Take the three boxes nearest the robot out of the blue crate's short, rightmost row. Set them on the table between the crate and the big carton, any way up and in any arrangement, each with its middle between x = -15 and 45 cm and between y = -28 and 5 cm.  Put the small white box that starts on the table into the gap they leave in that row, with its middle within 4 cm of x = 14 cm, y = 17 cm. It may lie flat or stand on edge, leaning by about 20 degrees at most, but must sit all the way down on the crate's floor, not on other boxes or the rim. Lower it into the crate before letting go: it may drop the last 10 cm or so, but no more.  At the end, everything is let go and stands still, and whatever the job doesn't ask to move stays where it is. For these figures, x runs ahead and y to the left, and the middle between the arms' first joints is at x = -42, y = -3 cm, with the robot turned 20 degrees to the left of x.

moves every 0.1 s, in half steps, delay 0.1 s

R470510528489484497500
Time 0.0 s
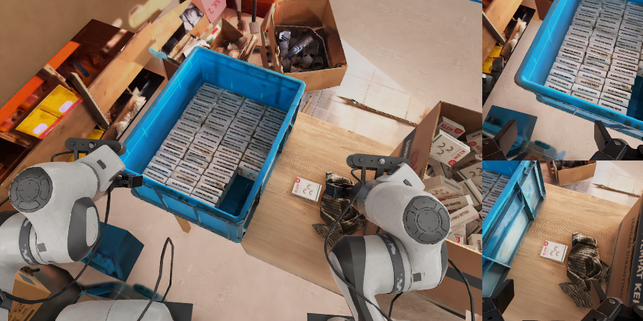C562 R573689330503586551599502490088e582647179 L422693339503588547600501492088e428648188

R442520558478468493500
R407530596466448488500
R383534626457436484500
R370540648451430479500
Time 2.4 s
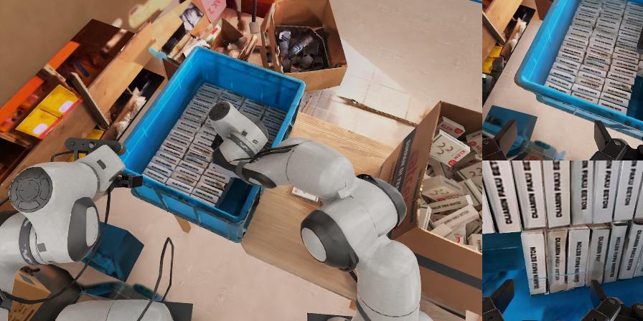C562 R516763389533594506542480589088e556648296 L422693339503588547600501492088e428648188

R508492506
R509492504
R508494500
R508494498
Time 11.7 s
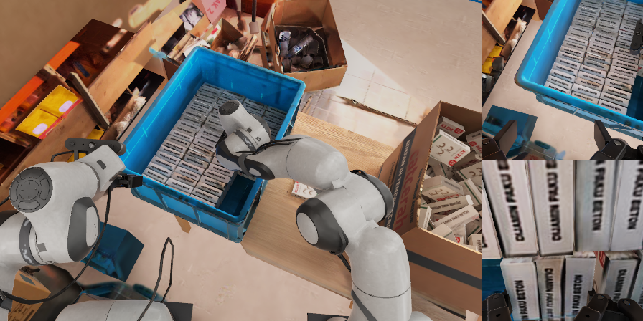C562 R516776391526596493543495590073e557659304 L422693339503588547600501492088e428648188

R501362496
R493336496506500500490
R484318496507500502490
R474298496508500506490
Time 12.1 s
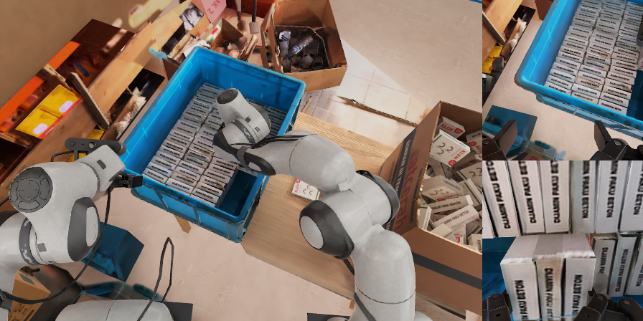C562 R515762391526596493543495590073e558654301 L422693339503588547600501492088e428648188

R467282498508500508490
R468276498508498506490
R474278496507500504490
R477284498509500504490
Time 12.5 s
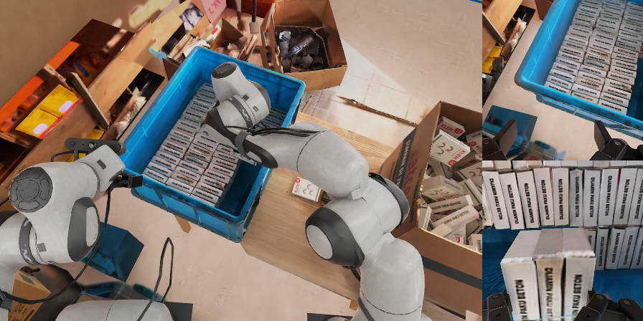C562 R509735392521598495543496590073e559648296 L422693339503588547600501492088e428648188

R475290500509500504490
R518312508510500506490
R562334515508500506490
R619388524507500504490
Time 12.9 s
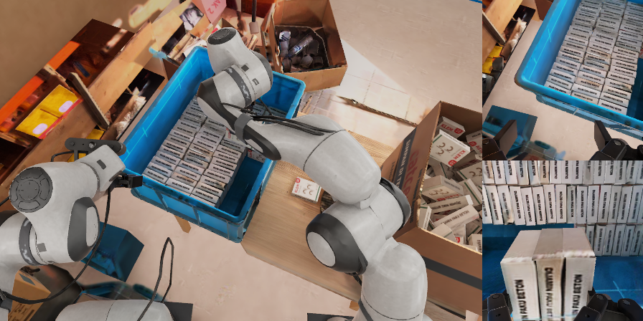C562 R507709393517598497542495591073e559645294 L422693339503588547600501492088e428648188

R662432527507502502490
R686466525505502503490
R693484520507502502490
R692490516509500502490
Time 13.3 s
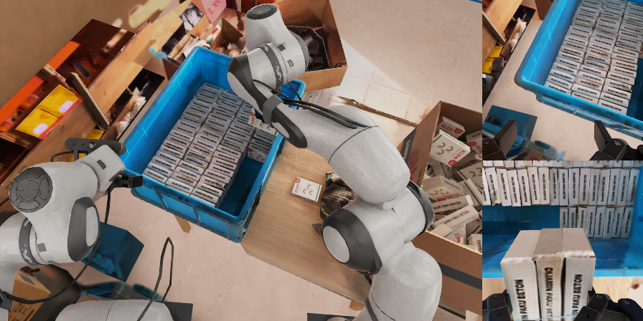C562 R529700399514599497542497591073e567642292 L422693339503588547600501492088e428648188

R686488511511500501490
R683484507511500501490
R681484508511500501490
R676498509510500499490
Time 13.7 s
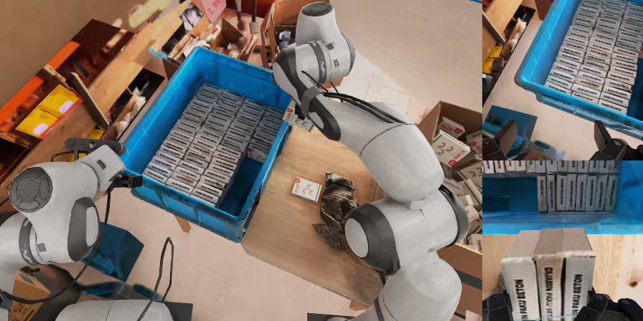C562 R557703405511599497541498591073e576638290 L422693339503588547600501492088e428648188

R672516510510500498490
R647554510509500496490
R624586508507498494490
R581620504506498490490
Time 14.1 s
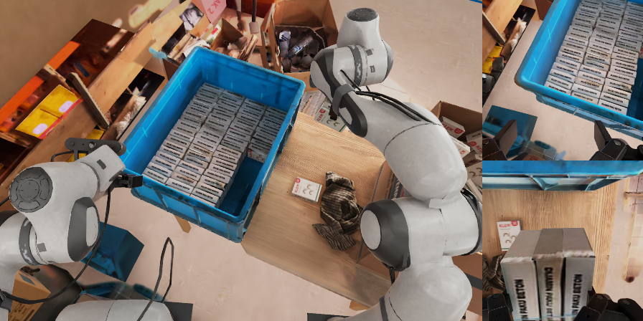C562 R583710408511599498541497591073e583637290 L422693339503588547600501492088e428648188

R552644503505500486490
R527656501504500483490
R515658500503500481490
R511654501503502479490
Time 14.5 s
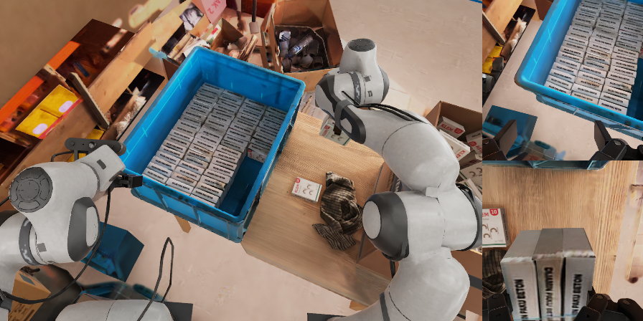C562 R591736408513599496539499592073e586641294 L422693339503588547600501492088e428648188

R511648503505502478490
R512630505505502478490
R513614509507502480490
R515580511508504482490
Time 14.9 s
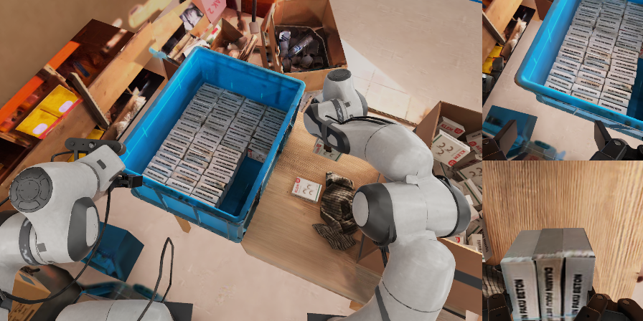C562 R591763407519598492538500592073e585649302 L422693339503588547600501492088e428648188

R514552513509504485490
R516526513509504487490
R514510515512502489490
R514502515512502489490
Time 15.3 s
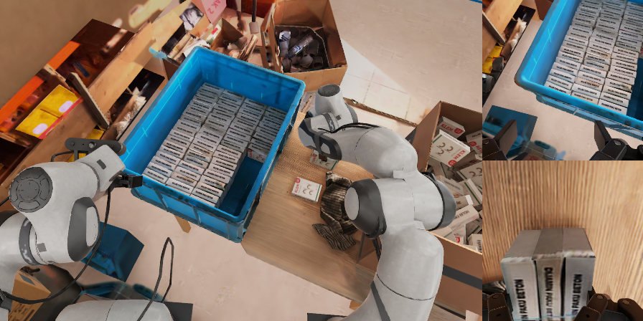C562 R591778406522597491539500592073e584655307 L422693339503588547600501492088e428648188

R514502513512502489490
R514500513512502489490
R514500513512502491490
R514500513510502491490
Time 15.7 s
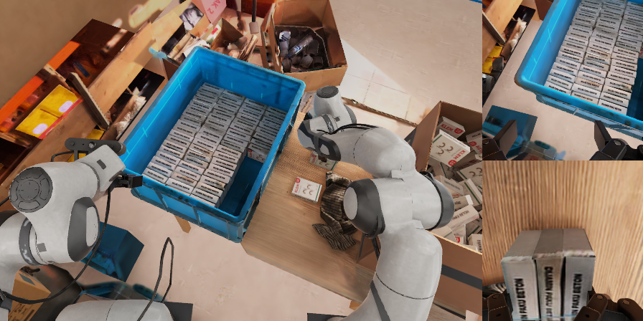C562 R591779406523597491539499592073e584656307 L422693339503588547600501492088e428648188

R514500513510502491490
R514500513510502491516
R514500513510502491516
R513500509508502492516
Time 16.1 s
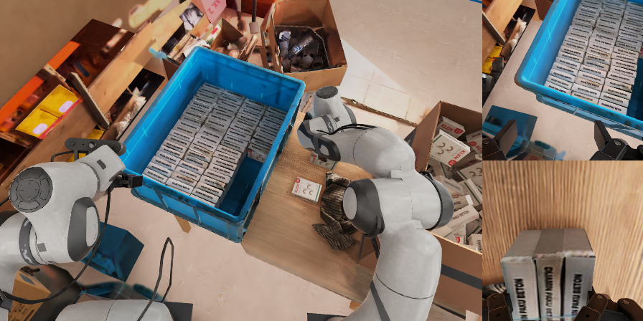C562 R591779407524597493539497592075e584656307 L422693339503588547600501492088e428648188

R509496502505500495511
R503488497
R500484498
R499484496
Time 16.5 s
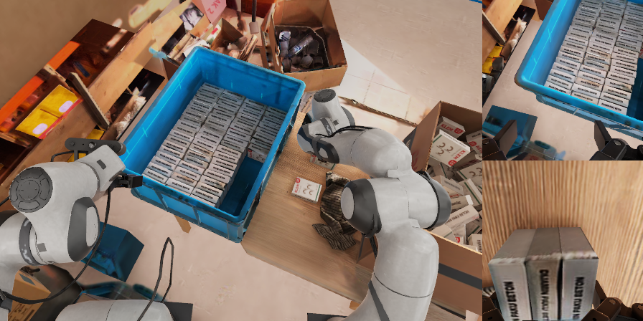C562 R593781408527596495539494592089e583657308 L422693339503588547600501492088e428648188

R499484496
R499486494
R498492492
R500496492
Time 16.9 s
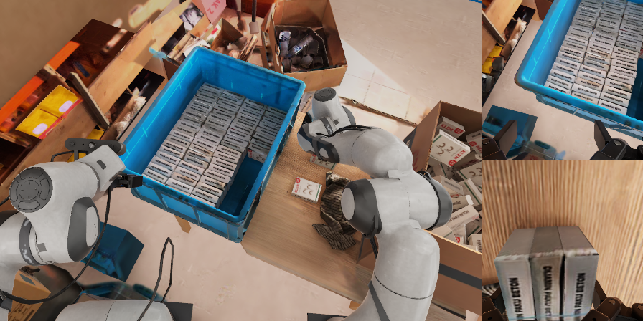C562 R593779409527596496539493592089e583656307 L422693339503588547600501492088e428648188

R500500494
R499502496
R499504496
hold
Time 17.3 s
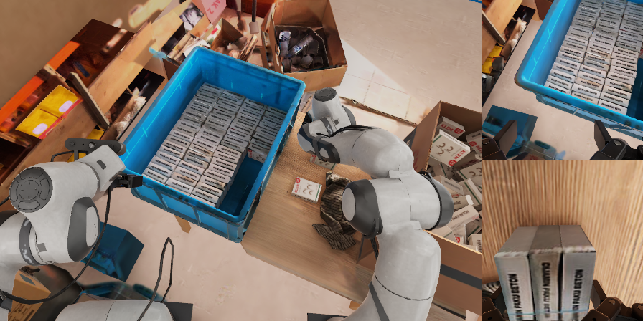C562 R593778408527596496539493592089e583655306 L422693339503588547600501492088e428648188

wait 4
R500470500
R500438500
R494404491
R487378481499500504500
R454398433499498513500
R426428387499496519500
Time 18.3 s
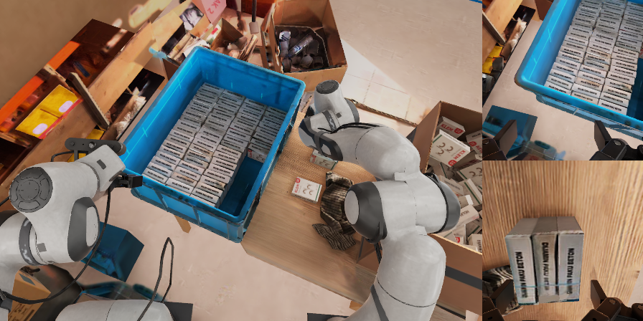C562 R592767408528596497540492591089e582650302 L422693339503588547600501492088e428648188

R407464342498494523500
R400486323499492527500
R405516326501492527500
R412536332502494526500
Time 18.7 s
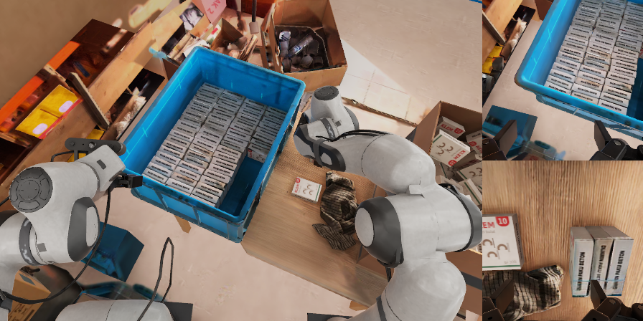C562 R579761389519598495539497592089e581637290 L422693339503588547600501492088e428648188

R438564375503496520500
R460586415504496516500
R480580460505498511500
R489568488504502509500
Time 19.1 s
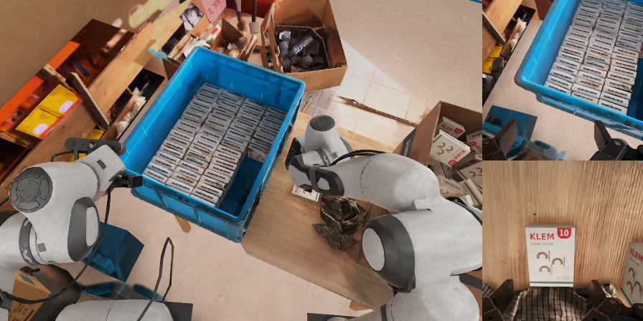C562 R570771370512599494536501593089e580632281 L422693339503588547600501492088e428648188

R494542510506502507500
R497522519505502505500
R498510523505502505500
R500504523505502503500
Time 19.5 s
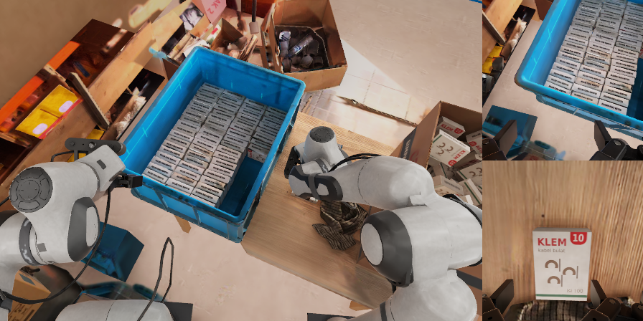C562 R569777367510599494536502593089e581633283 L422693339503588547600501492088e428648188

R500502523505502503500
R498502523505502503500
R499504519
R498504515
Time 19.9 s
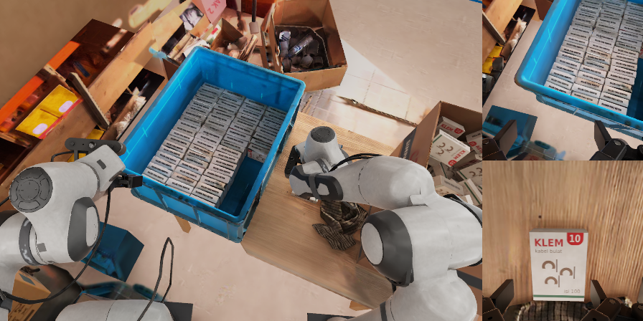C562 R569777368509600496536501593089e581633284 L422693339503588547600501492088e428648188

R497504511
R496502507
R495502505
hold
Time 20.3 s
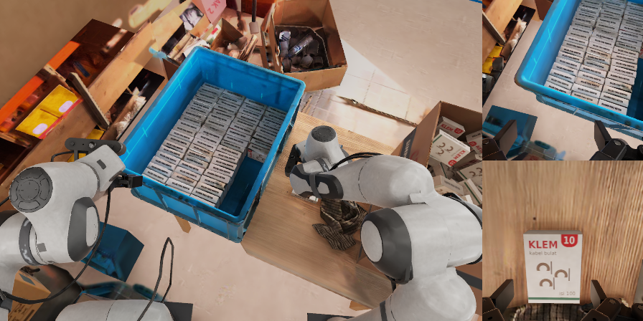C562 R569778370508600497536500593089e581633285 L422693339503588547600501492088e428648188

hold
hold
R499498496
R501498496
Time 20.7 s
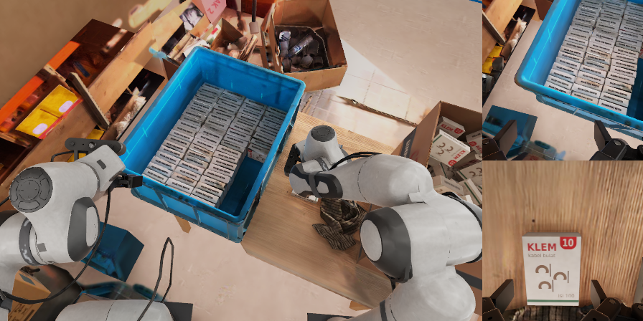C562 R568778370508600497536500593089e581634285 L422693339503588547600501492088e428648188

R501498498
R501498498
R501498498
R501498496
R501498496
R498508500
R495520503
R495530503
R495540505
R496546509
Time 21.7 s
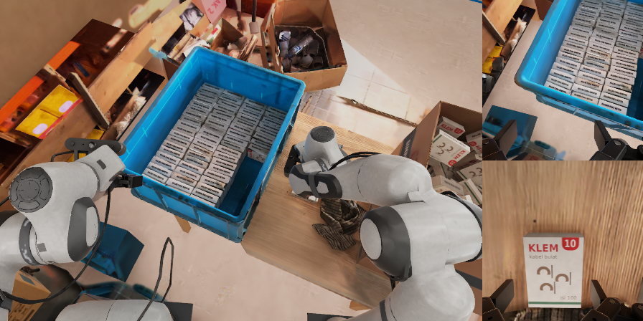C562 R568779369508600496537501593089e581634286 L422693339503588547600501492088e428648188

R499548511
R501546510
R502544510
R505530511
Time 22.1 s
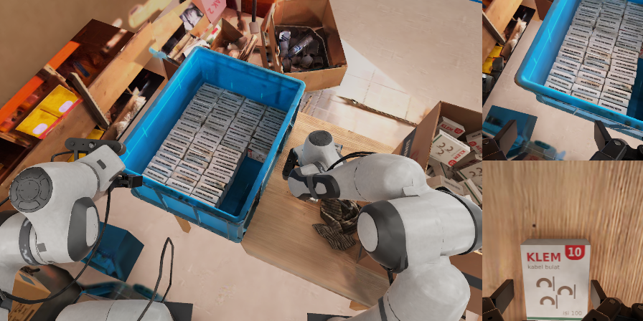C562 R567785369507600495537502593089e581637289 L422693339503588547600501492088e428648188

R507520513
R507510513
R507506513
R507504513
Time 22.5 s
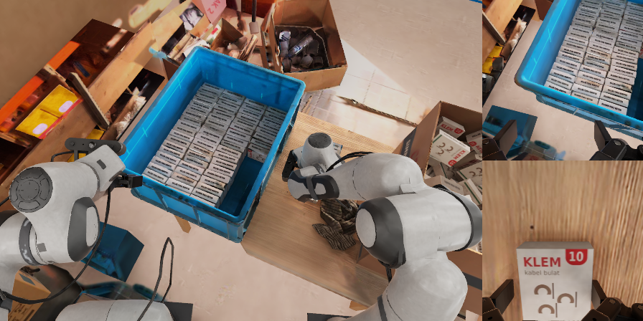C562 R567788369507600495537502593089e582638291 L422693339503588547600501492088e428648188

R507506511
R504504509503498497460
R501502506501498498460
R499502502502500500460
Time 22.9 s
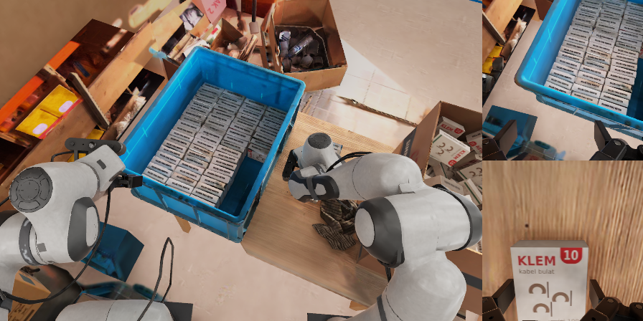C562 R568788370508600496537501593082e581639291 L422693339503588547600501492088e428648188

R499500502500500500460
R500500500500500500460
R500500500500500500460
R500460500
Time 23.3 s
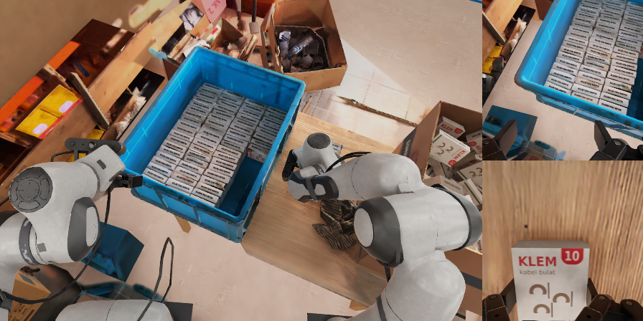C562 R568788370508600497536500593076e581638291 L422693339503588547600501492088e428648188

R500422500
R500368498
R499324490
R498298482
R500288475497500503490
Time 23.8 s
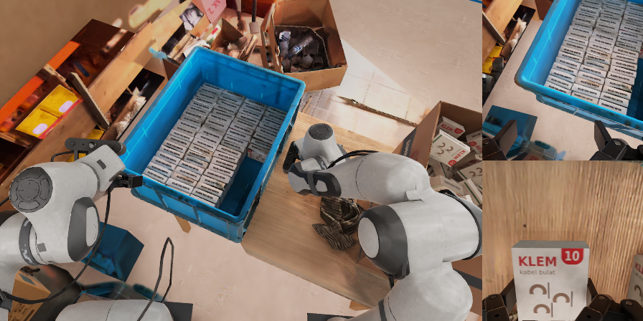C562 R568774373509600499537498593076e580634284 L422693339503588547600501492088e428648188

R500292469495500503490
R502300467495500503490
R500306467493498504490
R497310470493498504490
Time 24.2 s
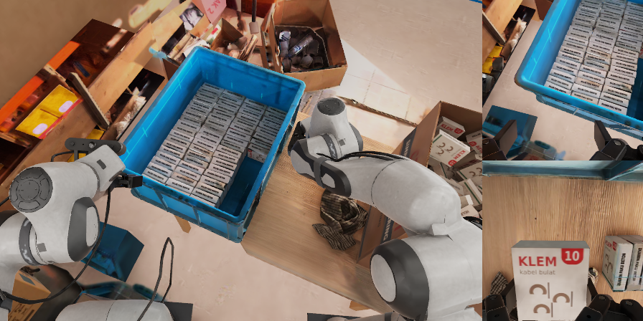C562 R568745374510599499539497592076e580625269 L422693339503588547600501492088e428648188

R474318480493498506490
R454324489495498505490
R409362508495496505490
R372396524495496505490
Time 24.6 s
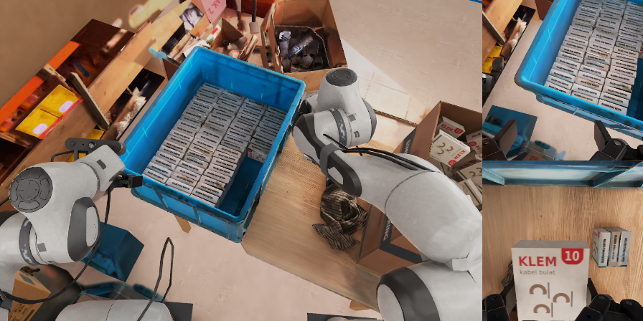C562 R566718374511599500540496591076e578622260 L422693339503588547600501492088e428648188

R340440536495498505490
R326470546495500503490
R326490554494502501490
R332494563
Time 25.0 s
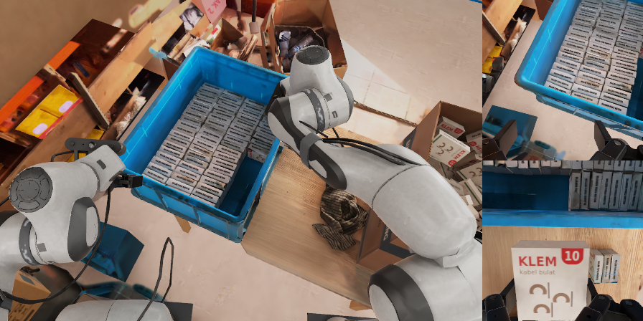C562 R544708380510600503540494592076e575624265 L422693339503588547600501492088e428648188

R335492566496502499490
R336488568
R345510566496502499490
R355532561496502499490
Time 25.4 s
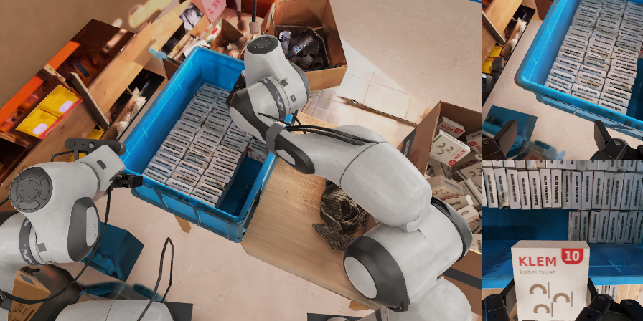C562 R519708389510599504540492591076e569632280 L422693339503588547600501492088e428648188

R409584539
R461626518494500500490
R508652500494500501490
R532660490
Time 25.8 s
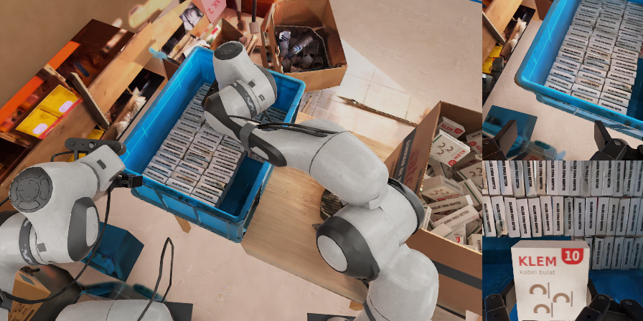C562 R504721395511599504541492591076e562642291 L422693339503588547600501492088e428648188

R544658479
R548652469
R541632467
R535614466
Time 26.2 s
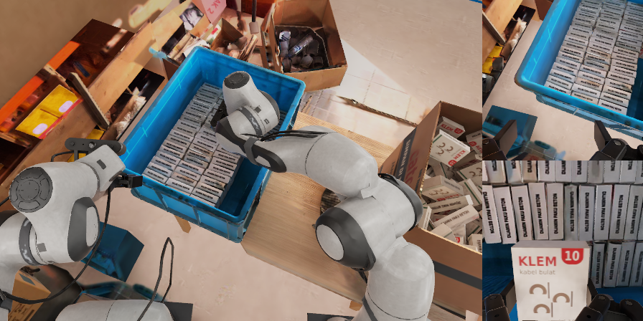C562 R509747395511599503542493591076e563645295 L422693339503588547600501492088e428648188

R526580471
R521554476
R515524484
R511504487
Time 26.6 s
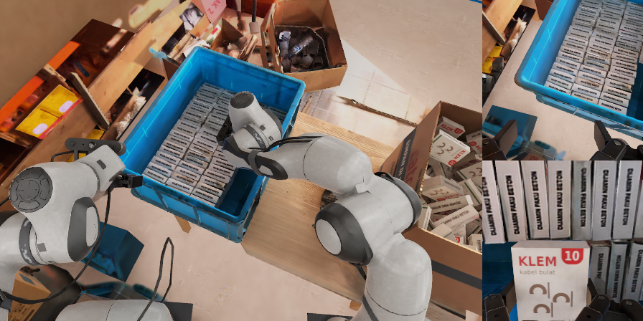C562 R513762392511599502541493591076e564647297 L422693339503588547600501492088e428648188

R508492490
R506490490
R508490490
R508490490
R508490490
R505490488
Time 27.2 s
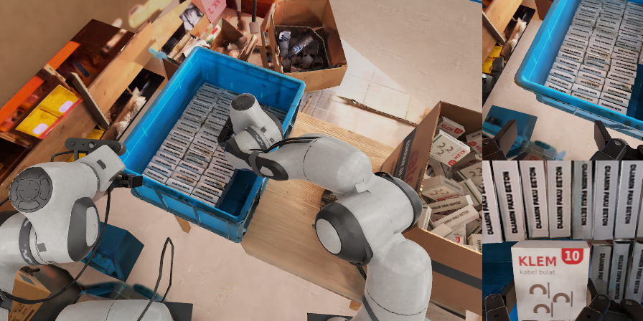C562 R513763392511599503541493591076e564647297 L422693339503588547600501492088e428648188

R501490489
R500492492
R499496496
hold
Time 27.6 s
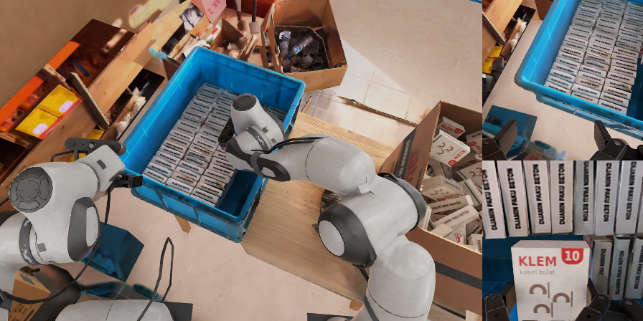C562 R514762390511599503541493591076e565646296 L422693339503588547600501492088e428648188

hold
hold
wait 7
R500516500
R502532500
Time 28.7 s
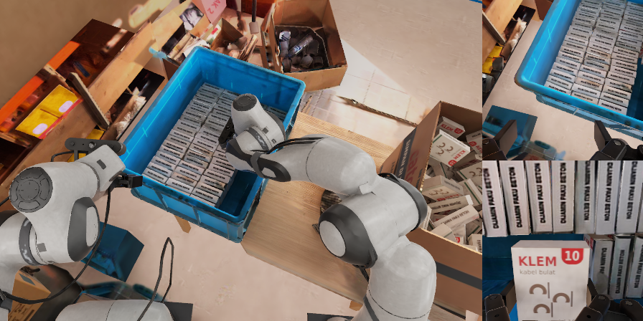C562 R514762390511599503541493591076e565645296 L422693339503588547600501492088e428648188

R502546500
R502554500
R504556501
R505556503
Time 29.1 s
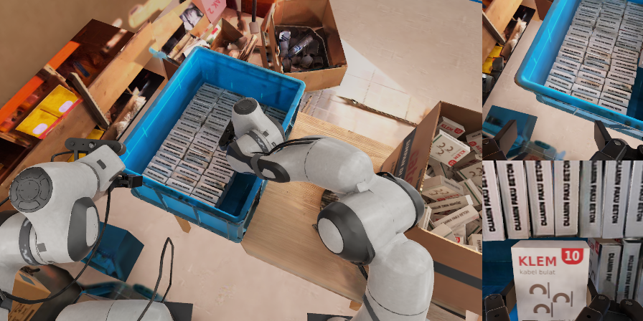C562 R514767390509600502541494591076e565647298 L422693339503588547600501492088e428648188

R507552504
R507548504
R507544504
R509540502503502495490
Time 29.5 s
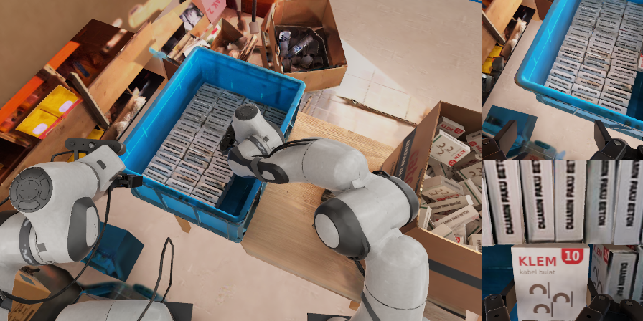C562 R514775390509600501540495591076e564650300 L422693339503588547600501492088e428648188

R507526502503504495490
R505516503503504495490
R505506503503504495490
R503502505503504495490
